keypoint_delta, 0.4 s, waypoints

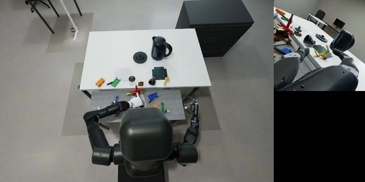R 373 938 323, -68 3 73, 62 -51 59, 46, tips -1 94 169, -4 160 182, -10 98 117, -31 99 119, -48 100 120. L -5 1091 332, -3 98 19, 97 -2 24, 21, tips -7 113 157, -6 161 167, 8 110 110, 33 113 109, 41 114 111. Camera 1092, -1 92 40, 100 2 0

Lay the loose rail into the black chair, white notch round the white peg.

R500500500497502497503497503t500501500i500499500 L506503501477501494519500504t500500500i500500500
